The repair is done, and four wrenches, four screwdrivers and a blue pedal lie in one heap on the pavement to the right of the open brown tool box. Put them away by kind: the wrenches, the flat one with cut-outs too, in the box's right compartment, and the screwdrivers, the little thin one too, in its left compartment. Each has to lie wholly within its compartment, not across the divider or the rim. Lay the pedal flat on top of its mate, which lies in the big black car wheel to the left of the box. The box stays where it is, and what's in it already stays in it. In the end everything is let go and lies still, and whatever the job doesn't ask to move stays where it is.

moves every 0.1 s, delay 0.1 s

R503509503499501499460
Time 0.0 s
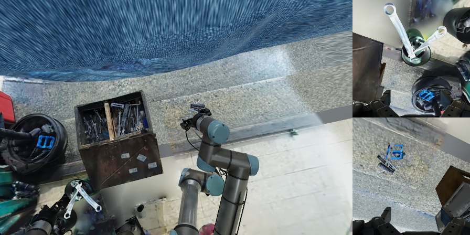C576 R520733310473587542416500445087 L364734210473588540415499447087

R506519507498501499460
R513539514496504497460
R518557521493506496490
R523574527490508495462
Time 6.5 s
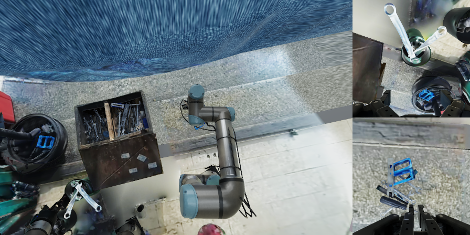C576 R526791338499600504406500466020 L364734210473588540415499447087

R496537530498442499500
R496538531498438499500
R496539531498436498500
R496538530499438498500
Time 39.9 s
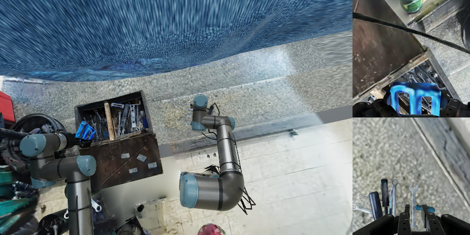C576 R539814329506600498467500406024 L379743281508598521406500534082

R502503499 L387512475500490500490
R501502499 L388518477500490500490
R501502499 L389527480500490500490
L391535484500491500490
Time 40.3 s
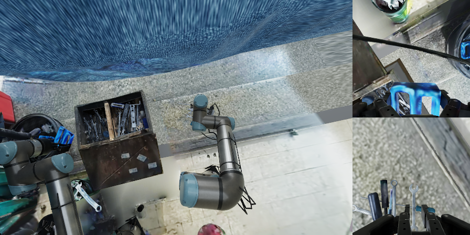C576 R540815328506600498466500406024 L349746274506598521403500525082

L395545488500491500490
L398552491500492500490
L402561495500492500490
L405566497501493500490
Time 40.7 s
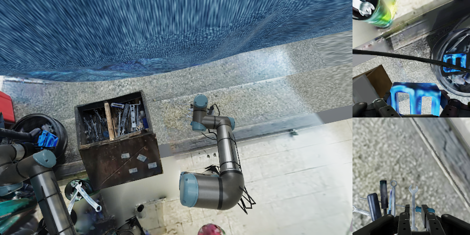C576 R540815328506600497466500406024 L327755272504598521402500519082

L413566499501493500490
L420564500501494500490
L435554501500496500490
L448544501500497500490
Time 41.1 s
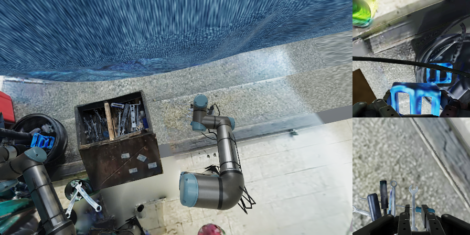C576 R540815328507600497466500406024 L306771271503597522401500513082

L463531501
L474522501
L483513500
L490507500
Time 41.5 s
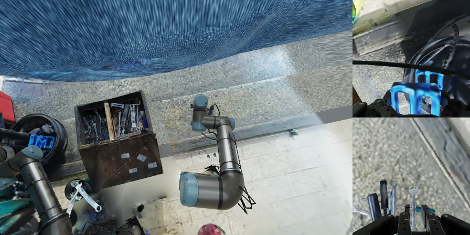C576 R540815328507600497466500406024 L295780272503597522401500511082

L494503500
L497501500
hold
hold
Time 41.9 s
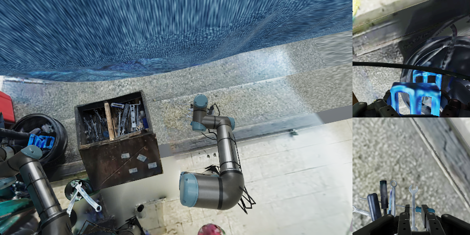C576 R540815328507600497466500406024 L294781272503597522401500511082

hold
R499509501499500497500 L499503502500494501490
R498518501498500494500 L498507504500489501490
R499534501498500492500 L497512506500477500490
R500546501497500491500 L498516509500468500490
R502548499498500493500 L497517510500459500490
R503546498498500495500 L497518510499453500490
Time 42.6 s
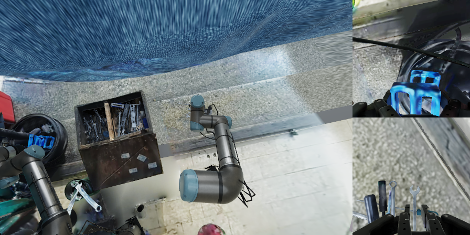C576 R540823329513599495466500406024 L293785273498597522400500491082

R503538498499500497500 L497517510499450500490
R503530498 L497517509499448500490
R503522498 L497518509499447500490
R502516498 L498518509500447500490
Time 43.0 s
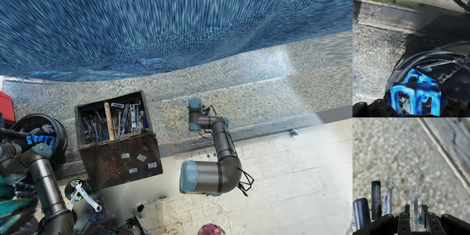C576 R540831329515599495466500406024 L292788275490598519410500456082

R502510498500500500475 L498518509500447500490
R502506498500500500475 L498518509500446500490
R501504498500500500475 L498519509500447500490
R501503499 L497520509499447500490
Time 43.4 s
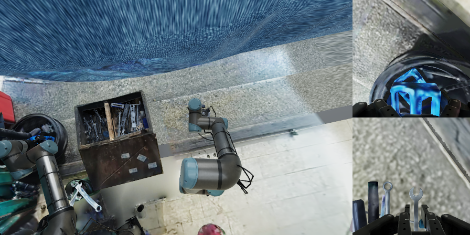C576 R541833328515599495466501406019 L291792277483598513438500422082

R500502499499500500486 L497520509499451500490
R500502499499500500492 L497521509499455500490
R500495499499500500492 L497528510500468500490
R500489499499500500492 L496535511500479500490
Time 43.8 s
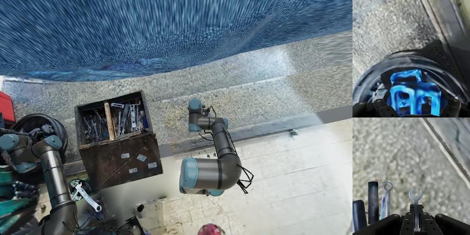C576 R541833328515599495466500406008 L290797279480598505475499403082

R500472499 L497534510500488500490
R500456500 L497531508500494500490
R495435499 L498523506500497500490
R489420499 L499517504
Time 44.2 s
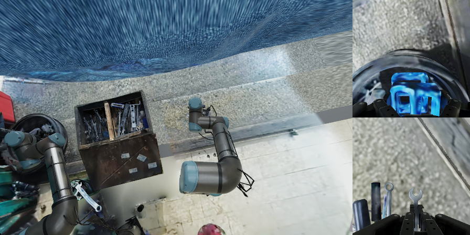C576 R541828328515599494466500406008 L289805281480598502488499401082

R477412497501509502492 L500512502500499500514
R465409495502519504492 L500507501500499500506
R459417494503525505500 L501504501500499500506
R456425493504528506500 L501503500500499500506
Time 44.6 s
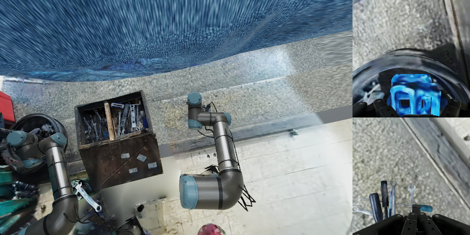C576 R536808328514599494460500408000 L289808282480598502488500401082

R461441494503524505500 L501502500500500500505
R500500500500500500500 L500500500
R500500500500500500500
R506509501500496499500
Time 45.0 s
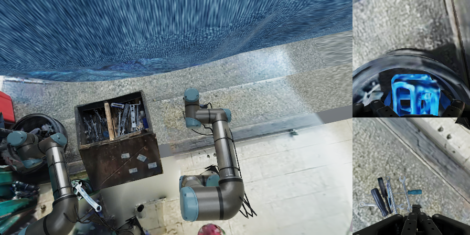C576 R529795327509599495446500416000 L289808282480598502489500401087

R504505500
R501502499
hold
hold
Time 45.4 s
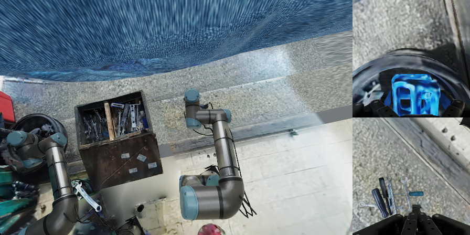C576 R530796327510599495448501415000 L289808282480598502488500401087

hold
R505511501499497500526 L502497500
R510521502499495500526 L504492499
R517538504499488500526 L509475498
R524553505499482499526 L512458498
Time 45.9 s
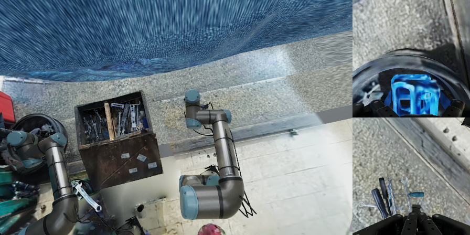C576 R531798327510599495449501414006 L289808282480598502488499401087

R524553505499482499514 L521436492
R522550504499483499500 L527421487
R517539503499488500500 L531419483
R513529502499492500500 L532421481
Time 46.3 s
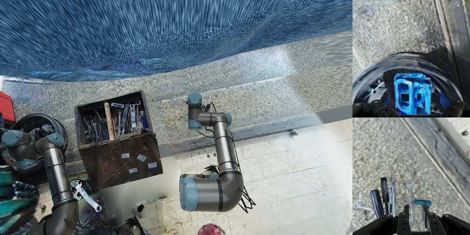C576 R536810329511599496462500407026 L293795280480598502488499401087

R508519501499495500500 L527434483
R505511500 L523446485
R503506500 L517461489
R502504500 L512471492
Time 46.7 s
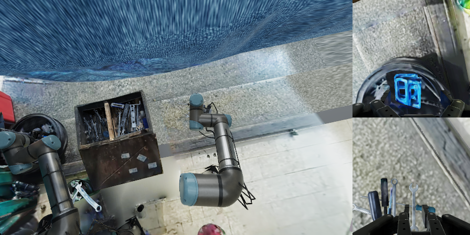C576 R538815329511599496467500406026 L300779276480598502488499401087

R501502500 L507481495
L504488497
L502492499
L501495500
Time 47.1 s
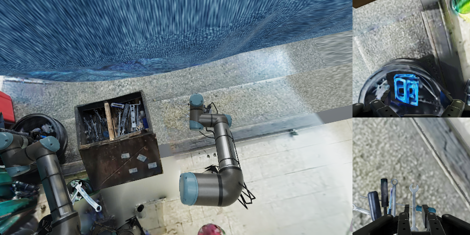C576 R538816329511599496468500405026 L302774274480598502488499401087

L501496500
L501497500
L501497500
L501497500
L501497500
L500498500
L500498500
hold
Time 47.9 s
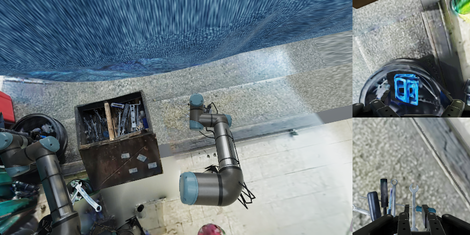C576 R538816329512599495468499405026 L302774274480598502488500401087

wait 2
R501509500
R502518499
R504534499500500498500
R505547498
R505548498
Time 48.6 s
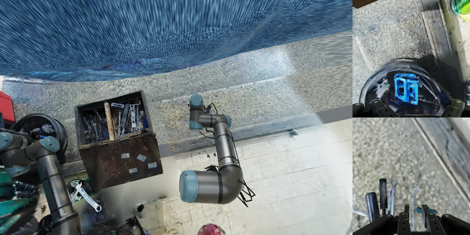C576 R539820329512599496468500405026 L302773274480598502489500401087

R505546497499500498500
R504536497
R503528498
R502520498
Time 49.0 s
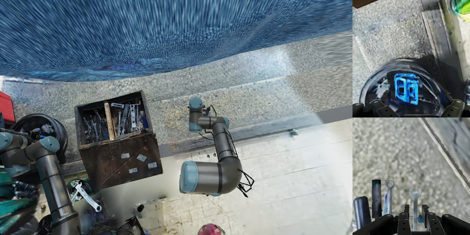C576 R540831329514599495468500405026 L302773274480598502489500401087

R501515499
R501510499
R501506499
R500503499
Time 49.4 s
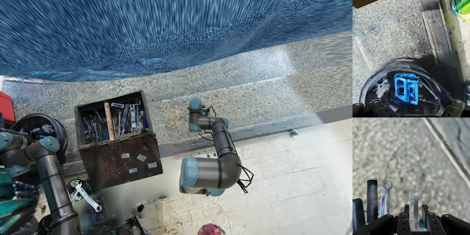C576 R540834328514599495468499405026 L302773274480598502489500401087

hold
hold
hold
R500501500500500499474
R500501500500500499474
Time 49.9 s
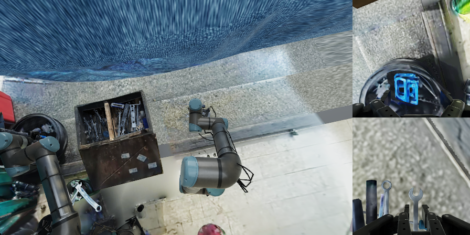C576 R541835328514599495468499405026 L302773274480598502489500401087

R500501500500500499474
hold
R500500500501500500485
R500500500501500500491
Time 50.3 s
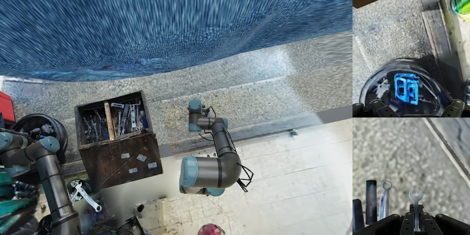C576 R541835328515599495468500405009 L302773274480598502489500401087

R500494500500500500491
R500487499500500500491
R500470499
R500453501
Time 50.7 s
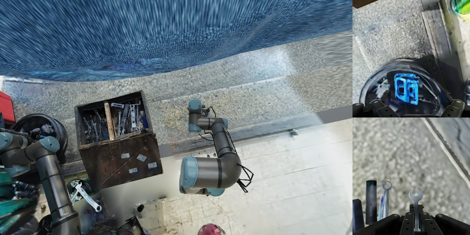C576 R541834328515599495468500405009 L302773274480598502489500401087

R494433500
R489417499
R476409497501510502491
R466405496502519504491
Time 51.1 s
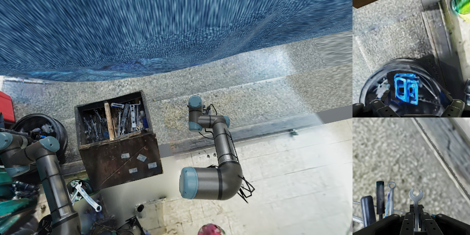C576 R540820328515599495467500406009 L302773274480598502489500401087

R459413495503525506491
R456421494504528506491
R461437494503524505491
R467450495503520504491
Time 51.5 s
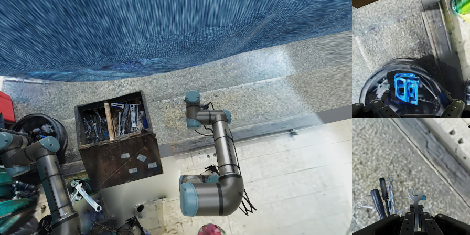C576 R531800327510599494451500413009 L302773274480598502489500401087

R476465496502514503491
R482475497501509502491
R489484498501505502491
R493490499
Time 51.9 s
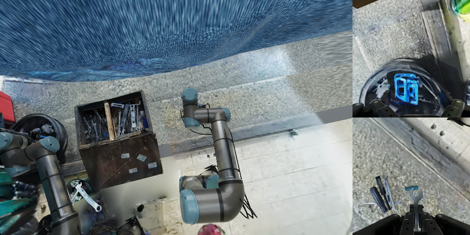C576 R524790326507600495440500420009 L302773274480598502489500401087

R496494500
R498496500
R499497500
R500498500
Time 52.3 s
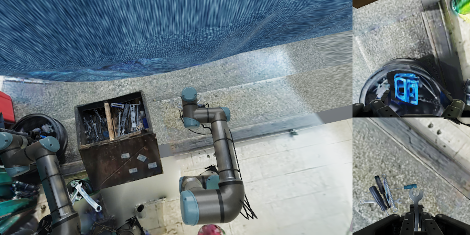C576 R523789326506600495438500421009 L302773274480598502489500401087

hold
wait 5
R492492499500501500491
R484484497500503500491
R467467495500507500491
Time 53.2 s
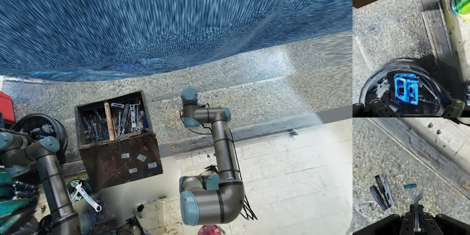C576 R523788326506600495438500421009 L302773274480598502489500401087

R453452492501511500491
R439439490501516501491
R429430488502520501491
R420429486502524502491
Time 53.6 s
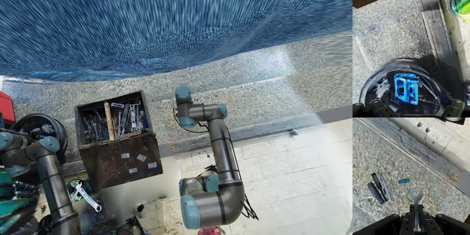C576 R513777325505600496432500427009 L302773274480598502489500401087

R414431485502526502491
R407438484502528502491
R402444483502530502491
R397455482502530502491
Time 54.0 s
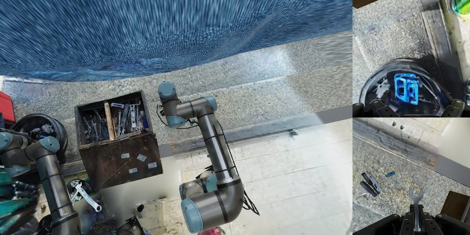C576 R493761322503600497418500443009 L302773274480598502489500401087

R393464481502530501491
R390477480502528501491
R388486480502527501491
R389499480502524501491
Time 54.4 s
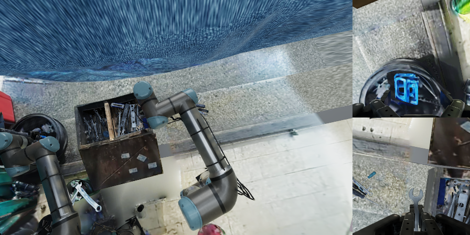C576 R468751318501600498406500465009 L302773274480598502489500401087

R391508480502522501491
R405525483502516500491
R419539485501510500491
R442547489501506500491
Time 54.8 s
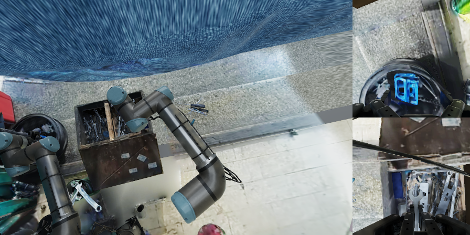C576 R442753313500600500402500482009 L302773274480598502489500401087

R460550493
R476544495
R487537497
R493527498500500500514
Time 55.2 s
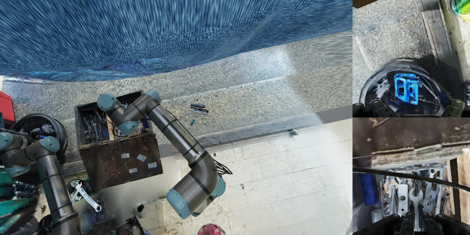C576 R431763311500600500401500486009 L302773274480598502489500401087

R497520499500500500511
R498513499500500500511
R499508499499500500511
R499505499499500500506
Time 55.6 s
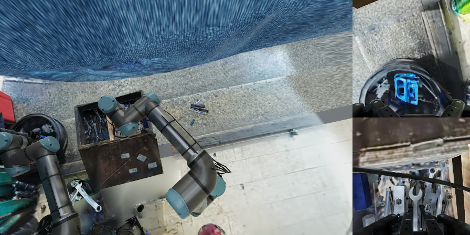C576 R430769311500600501401500486021 L302773274480598502489500401087

R499503500
R499503500
R500502500
hold
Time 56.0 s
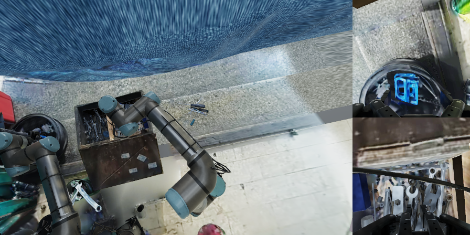C576 R430769311500600500401500486020 L302773274480598502489500401087

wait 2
R500489500
R500477500
R505458502
R510443505
R529445514500497500500
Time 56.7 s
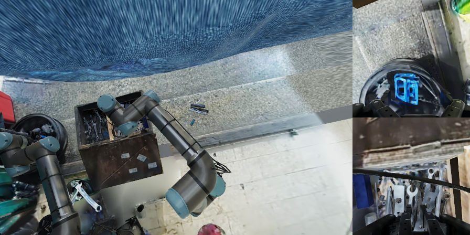C576 R430765311500600500401500486020 L302773274480598502489500401087

R546450522501494500500
R568463532501487500500
R585475539501481500500
R597487545500474500500
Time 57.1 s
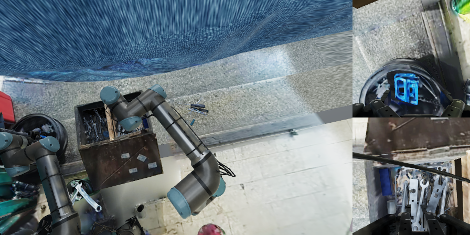C576 R440753316500600500402500481020 L302773274480598502489500401087

R604497547500470500500
R605510548500465500500
R605521548500463500500
R601537546500460500500
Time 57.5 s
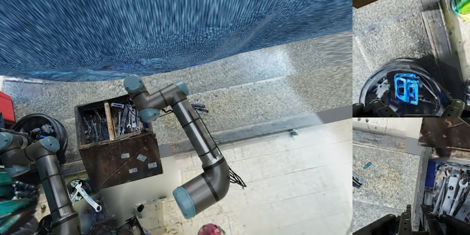C576 R464751328500600500409500458020 L302773274480598502489500401087

R597549544500458500500
R590564541500457500500
R583575538500457500500
R576584534500457500500
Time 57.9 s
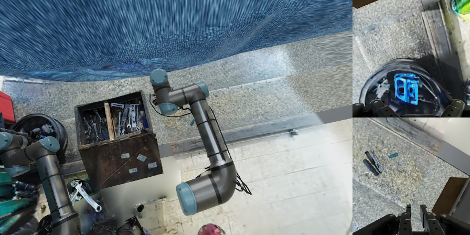C576 R487762339500600500429500430020 L302773274480598502489500401087

R571590532500458500500
R567595530500460500500
R566598529500462500500
R562594527500467500500
